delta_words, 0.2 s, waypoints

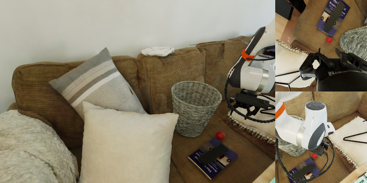R 568 611 696, 0 100 0, -88 1 48, 68. Camera 842, 2 56 83, 100 -3 0

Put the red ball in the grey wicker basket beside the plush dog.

R right 2 down 16 away 6 cw 1 open 1
